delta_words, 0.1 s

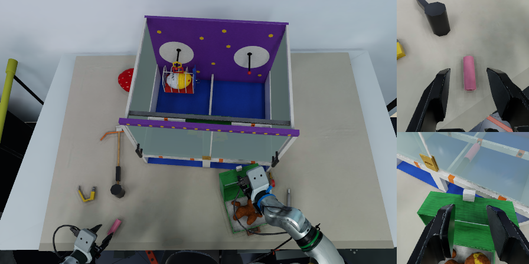R 136 893 224, -34 59 73, 91 1 41, 39. L -320 984 65, 40 59 70, 87 -1 -49, 44. Camera 1044, -1 92 39, 100 1 0

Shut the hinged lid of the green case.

R right 0 L left 7 down 8 near 13 tipnear 2 tipleft 1 open 1
